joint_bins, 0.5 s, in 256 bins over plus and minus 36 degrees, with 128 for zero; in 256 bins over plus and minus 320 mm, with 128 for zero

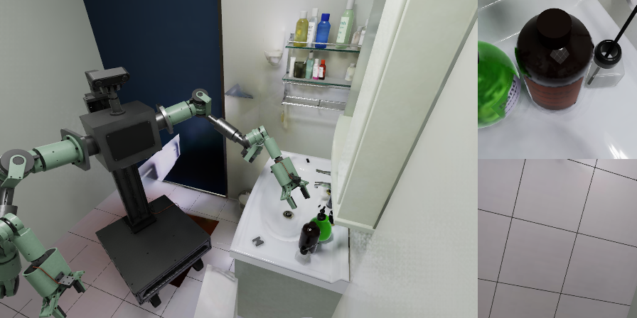R joints 128 -60 -71 -118 46 142 -15, 507 -447 103, 29 3 -96, 63 -76 16, 75. L joints 27 69 -61 -87 -26 91 -40, 831 346 218, 70 -6 -71, -8 -100 0, 75. Torso joints 507. Base. Camera 1150 -343 927, -58 59 -56, 71 70 0

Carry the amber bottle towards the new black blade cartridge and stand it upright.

128 128 128 128 128 128 128 255 128 129 129 136 128 120 130 194 128 128 128 128
